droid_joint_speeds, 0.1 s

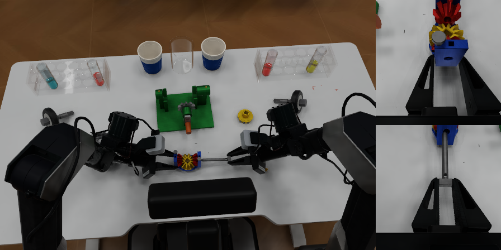R joints 18 110 -40 -10 50 -58, 271 -115 45, 3 83 -56, 100 -4 0, 16. L joints -27 121 -45 -25 -52 48, 280 47 27, -4 -86 -50, -100 5 -1, 28. Camera -31 16 819, 47 -2 -88, -7 -100 -1

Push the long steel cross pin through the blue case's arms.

[0.08, 0.00, 0.05, -0.17, -0.04, 0.15, 1.00, 0.00, 0.00, 0.00, 0.00, 0.00, 0.00, 1.00]
